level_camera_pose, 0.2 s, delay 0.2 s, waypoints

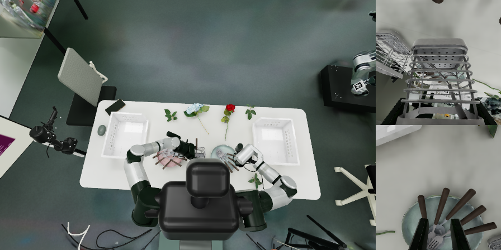R 367 1318 218, 10 99 0, -35 4 -94, 26. L 57 1296 262, 72 68 -15, -5 26 96, 78. Camera 1434, 0 94 35, 100 0 0
R592829304510599500465504406026 L514824316572568485495526596078

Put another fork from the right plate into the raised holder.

R595833301503600499446500416026 L514824316571569485496526597036
